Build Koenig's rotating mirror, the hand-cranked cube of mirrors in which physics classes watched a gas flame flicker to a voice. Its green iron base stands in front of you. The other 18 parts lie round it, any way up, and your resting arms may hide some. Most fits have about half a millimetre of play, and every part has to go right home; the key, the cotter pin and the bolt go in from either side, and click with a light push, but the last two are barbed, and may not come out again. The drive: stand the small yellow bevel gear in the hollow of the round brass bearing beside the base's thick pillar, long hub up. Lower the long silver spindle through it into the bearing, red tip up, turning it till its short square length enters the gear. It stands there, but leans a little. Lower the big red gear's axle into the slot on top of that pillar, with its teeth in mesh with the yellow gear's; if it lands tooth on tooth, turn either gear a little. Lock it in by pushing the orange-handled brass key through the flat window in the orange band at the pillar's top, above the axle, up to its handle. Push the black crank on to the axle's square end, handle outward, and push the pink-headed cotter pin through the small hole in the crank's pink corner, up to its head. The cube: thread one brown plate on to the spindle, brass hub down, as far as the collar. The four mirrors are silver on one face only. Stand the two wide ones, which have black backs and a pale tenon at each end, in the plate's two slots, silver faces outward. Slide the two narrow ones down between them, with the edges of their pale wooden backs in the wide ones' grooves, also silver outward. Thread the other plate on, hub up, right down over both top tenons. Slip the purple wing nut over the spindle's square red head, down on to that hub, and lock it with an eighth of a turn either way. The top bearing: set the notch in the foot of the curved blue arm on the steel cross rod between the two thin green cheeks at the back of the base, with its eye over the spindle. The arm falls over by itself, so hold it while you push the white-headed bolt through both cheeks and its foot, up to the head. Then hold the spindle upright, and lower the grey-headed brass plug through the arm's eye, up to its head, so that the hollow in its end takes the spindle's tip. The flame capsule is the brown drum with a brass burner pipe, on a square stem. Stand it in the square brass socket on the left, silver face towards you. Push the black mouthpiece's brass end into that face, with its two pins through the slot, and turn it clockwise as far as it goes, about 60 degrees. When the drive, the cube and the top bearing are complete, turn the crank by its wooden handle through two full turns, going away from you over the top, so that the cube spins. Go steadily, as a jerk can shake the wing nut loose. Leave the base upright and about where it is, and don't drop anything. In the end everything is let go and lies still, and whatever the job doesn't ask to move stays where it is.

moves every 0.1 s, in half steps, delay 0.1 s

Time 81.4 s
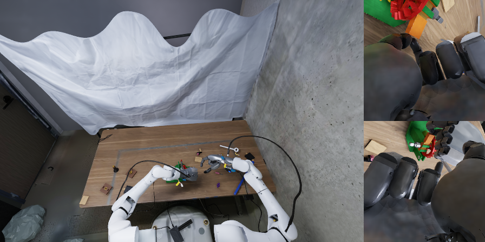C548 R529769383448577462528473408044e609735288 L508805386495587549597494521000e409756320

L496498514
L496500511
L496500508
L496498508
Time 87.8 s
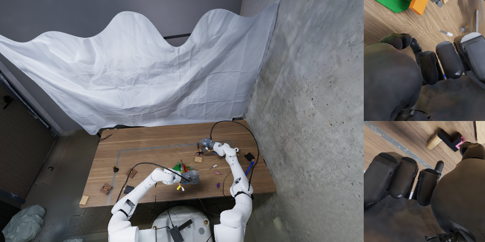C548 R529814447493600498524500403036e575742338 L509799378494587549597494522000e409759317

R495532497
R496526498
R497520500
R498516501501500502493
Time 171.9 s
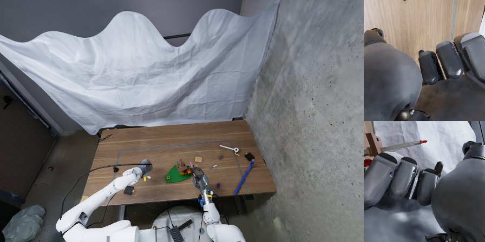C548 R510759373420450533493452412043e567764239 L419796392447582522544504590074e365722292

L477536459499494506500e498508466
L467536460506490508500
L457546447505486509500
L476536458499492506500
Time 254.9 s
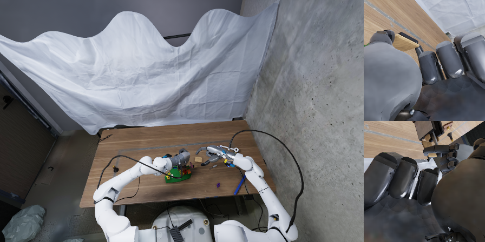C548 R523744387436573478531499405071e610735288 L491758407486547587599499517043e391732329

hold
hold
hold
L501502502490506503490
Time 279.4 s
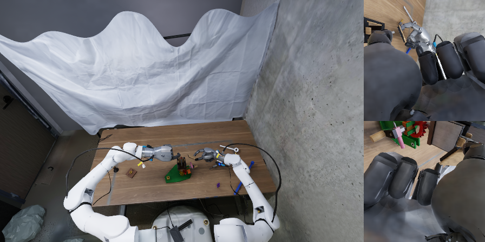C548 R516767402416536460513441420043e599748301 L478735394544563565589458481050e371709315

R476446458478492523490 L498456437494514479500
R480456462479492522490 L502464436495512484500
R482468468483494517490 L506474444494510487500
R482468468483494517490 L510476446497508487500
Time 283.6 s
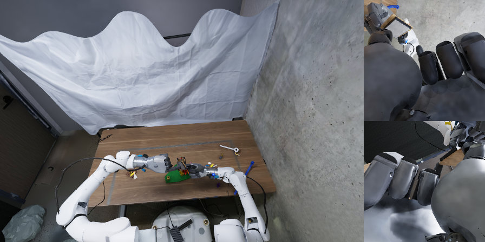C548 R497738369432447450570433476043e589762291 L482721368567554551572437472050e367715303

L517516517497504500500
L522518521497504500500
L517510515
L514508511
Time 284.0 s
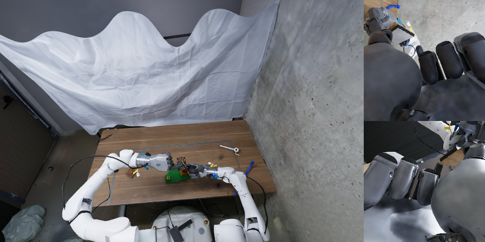C548 R497738369432447450570433476043e589762291 L485724371568554549571436471050e369718308

L513510510500502500500e515520519
L512510508e514520517
L511506507
L511506507
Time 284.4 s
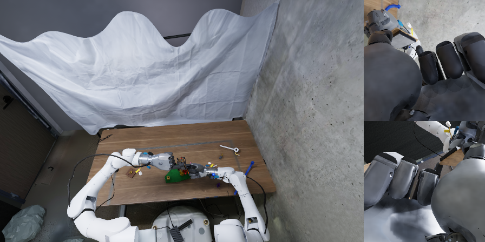C548 R497738369432447450570433476043e589762291 L487726373569554548571436471050e371721311

L511508507
L508506504
L507504505
L507504505
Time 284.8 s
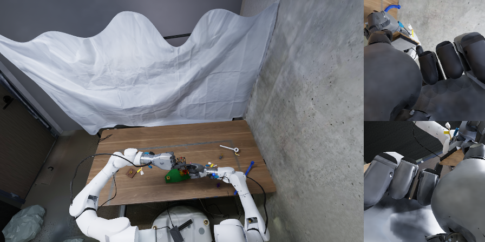C548 R497738369432447450570433476043e589762291 L489727374569555548571436471050e373723312

L505502503500500500460
L504500502500500500460
L501498502500500500461
L500498503500500500461
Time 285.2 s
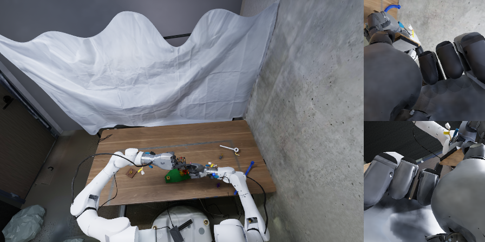C548 R497738369432447450570433475043e589762291 L490728375569555548571436471043e373723313

L500498503500500500461
hold
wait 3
R500500500500500500518
R500500500500500500518
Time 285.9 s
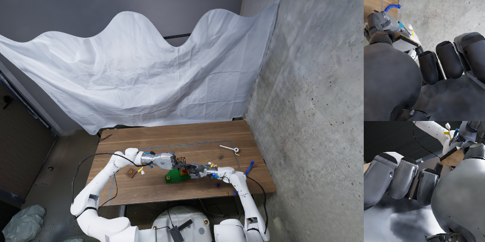C548 R497738369432447450570433475043e589762291 L490728375569555548571436471043e373723313

R500500500500500500516
hold
hold
hold
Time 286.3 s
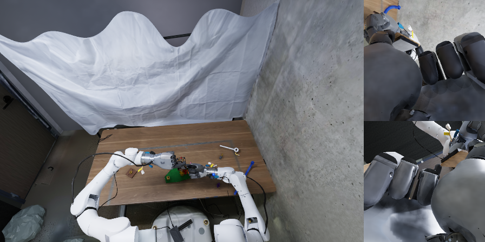C548 R497738369432447450570433476055e589762291 L490727375569555548571436471043e373723313

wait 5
R503504503
R507506505
R520518515
R532526523
R535534521502504499500 L501506502503496503490
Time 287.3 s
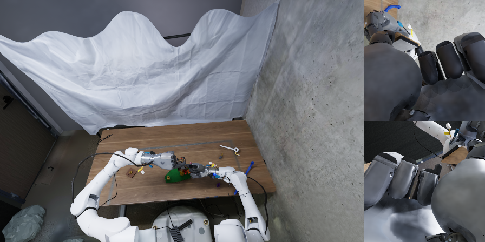C548 R500740370432447450571433476056e590761291 L490727375569555548571436471043e373723313

R533536512502506499500 L502510506503494507490
R522544492506514498500 L502518512507488515490
R512548480512520496500 L503522516512482521490
R507552474515526496500 L505524516515480524490
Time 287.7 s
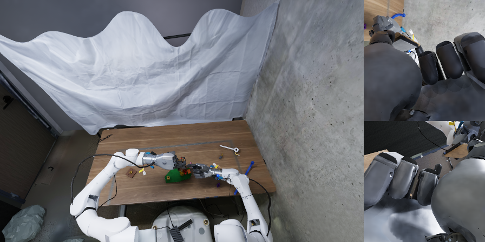C548 R505747372428450452567434467056e591761286 L490731377561558555578443474043e373722313

R508556478517530496500 L507526518513478526490
R510554490517532496500 L507526518514478527490
R509550498517532496500 L507528515514480527490
R511542514520532496500 L510530512514480527490
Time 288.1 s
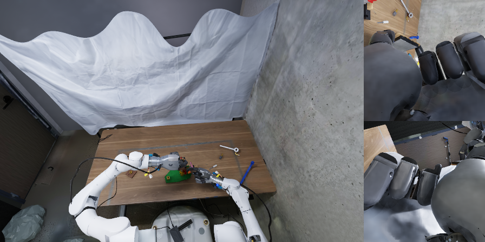C548 R507757369417459462556437446056e587764269 L491736382539561569591461483043e373721314

R512538524519532498500 L511530514514480527490
R513532538519532498500 L513530513514480527490
R513530548519532498500 L511530514513480528490
R512520560520528499500 L513530513511482527490
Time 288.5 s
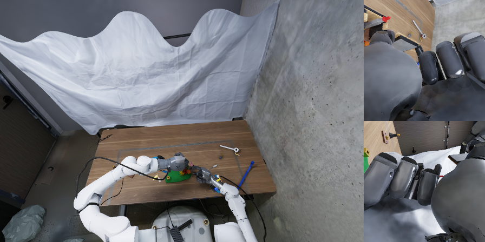C548 R509764375409467476539446426056e579768262 L491742387514559580598481496043e377721320

R511512561516524500500 L512528511512484524490
R506504549511516501500 L511520504508490516490
R503502536508512501500 L509524505507490515490
R502502532506508501500 L506528513507488515490
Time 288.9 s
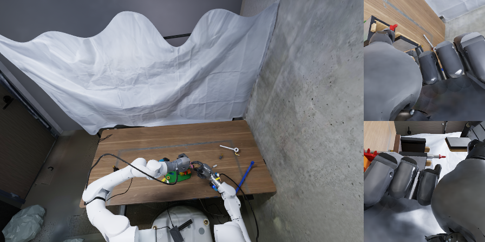C548 R511766385406469486528454416056e572771264 L493747390496553585600496507042e383722327

R502500524504506499500 L508526509504492512490
R500500513 L505522506502496506490
R499500506 L501518507501496504490
L498520507
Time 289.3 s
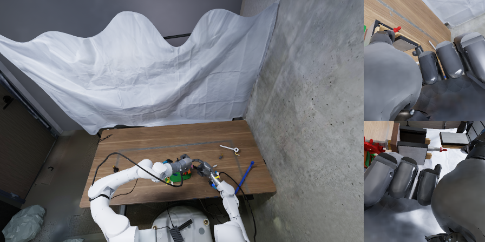C548 R512766388405470488525456414056e571772266 L494751392488550586599502512042e388724331

L499520506500498503490
L499518506
L500518503
L500518503
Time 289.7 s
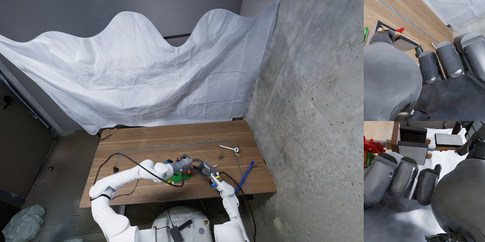C548 R512767389405470488525456414056e571772266 L493754393487549586599504513042e388725331

L498514501
L498510501
L498506501
L498506501
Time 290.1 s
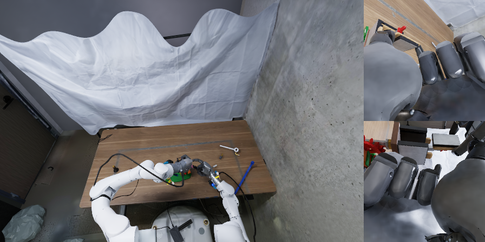C548 R512767389405470488524456414056e571772266 L493756393487549586599504513042e388726331

L498504501
L498504501
L498504501
L498504501
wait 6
L497502500497498500490
L496506501494498499490
L495508504494500499490
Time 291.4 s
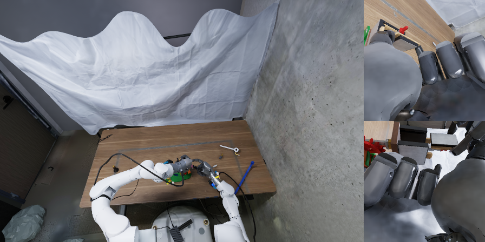C548 R512767389405470488524456414056e571772266 L493757393486551585599504514042e388726330

L495508504494500499490
L496508501
L498506501
L500508500
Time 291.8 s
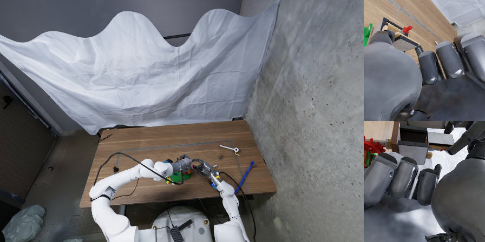C548 R512767389405470488524456414056e571772266 L492758394486553584599504514042e388726330

L499510498
L499514498
L499514498
L500512497
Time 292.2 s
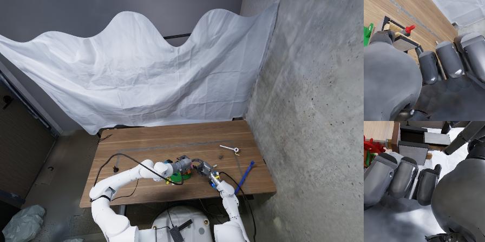C548 R512767389405470488524456414056e571772266 L492760394486553584599504514042e388727330

L500512497
L502514496
L502512496
L502512496
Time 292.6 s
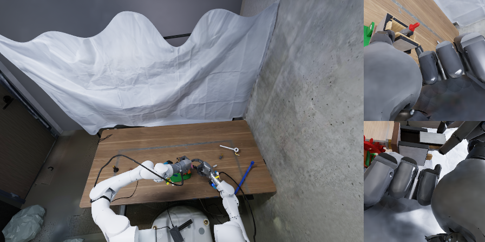C548 R512767389405470488524456414056e571772266 L492763394486553584599504514042e388728329

L502512499
L500512497
L500514497
L499514498
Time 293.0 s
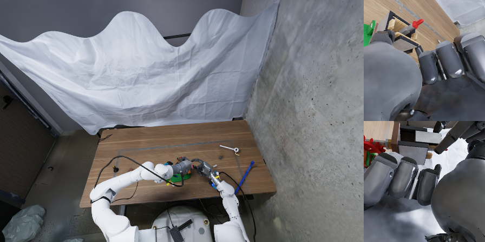C548 R512767389405470488524456414056e571772266 L492765394486553584599504514042e388729328

L500512497
L499510498
L502508499
L502506499
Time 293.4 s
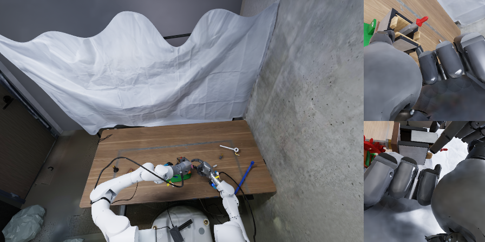C548 R512767389405470488524456414056e571772266 L492767394486553584599504514042e388730327

hold
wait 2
L499502498500500500514
L499502498500500500507
L499502498500500500506
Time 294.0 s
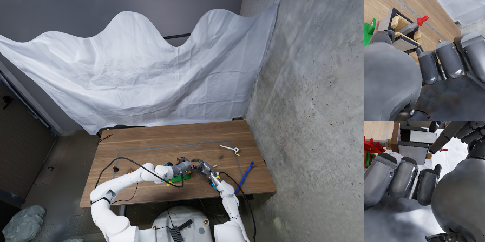C548 R512767389405470488524456414056e571772266 L492768394486553584599504514043e388731327

hold
hold
hold
hold
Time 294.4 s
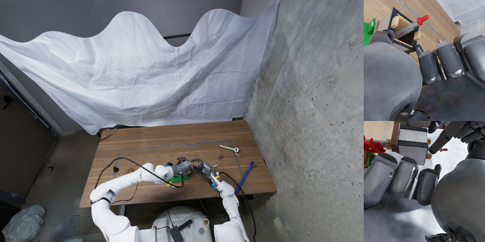C548 R512767389405470488524456414056e571772266 L492768394486553584599503514045e388731327

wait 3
L499498496
L501496492
L505486475
L510476461
L504466458501496494535
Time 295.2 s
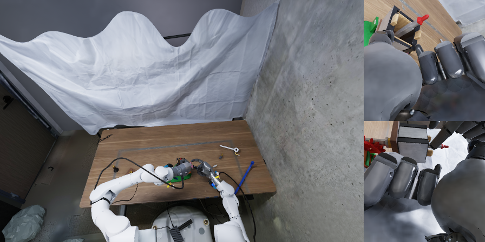C548 R512767389405470488524456414056e571772266 L492767390485554583599504515045e387731326

L494464461501492489535
L475476479499484483518
L461488493497478477500
L447500504497474474500
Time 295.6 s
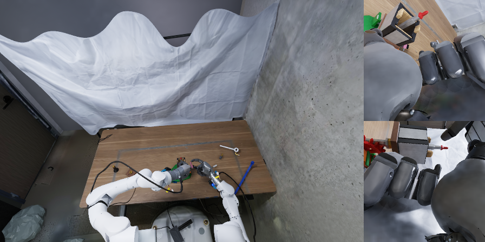C548 R512767389405470488524456414056e571772266 L489762385483556581597496523077e383732321

L444506504496474473500
L444512504496474473500
L445512506496472473500
L444516504496472473500
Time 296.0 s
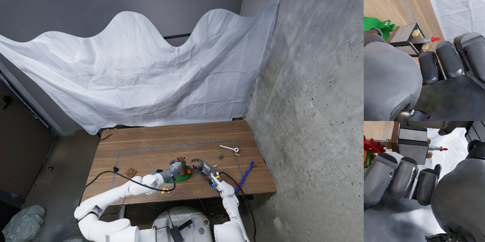C548 R512767389405470488524456414056e571772266 L478764386479561576589479541078e374732306

L444518504496472473500
L444522504494474474500
L444522504494474474500
L444522507496472473500
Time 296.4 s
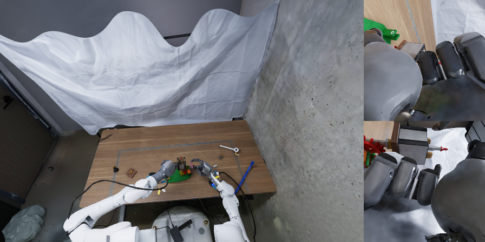C548 R512767389405470488524456414056e571772266 L467767388478568570574465557078e368730293

L445524506494472471500
L444528504494472474500
L441530507494472474500
L444530507494472474500
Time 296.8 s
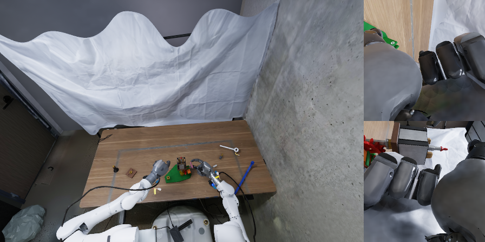C548 R512767389405470488524456414056e571772266 L456772389478574563554455571078e366728284

L442530508494472474500e501510463
L444530507496472473500e504516463
L442530508496472473500
L442532508496472473500
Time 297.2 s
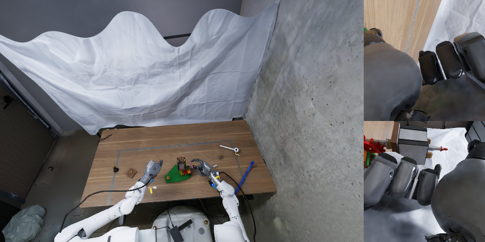C548 R512767389405470488524456414056e571772266 L445777391482580557530450581078e366729277

L442530508496472473500
L442530508496472473500e510528468
L442530511496472473500e513536466
L439530511496470473500
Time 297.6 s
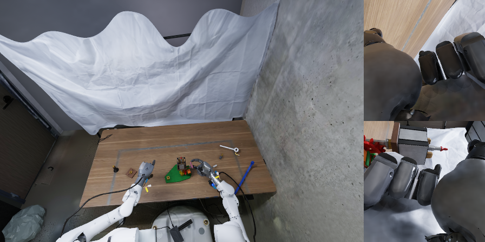C548 R512767389405470488524456414056e571772266 L434784392487585551504449586078e367732273

L439530511497470474500
L442530511499472473500
L442530511496472473500
L438530512496470473500
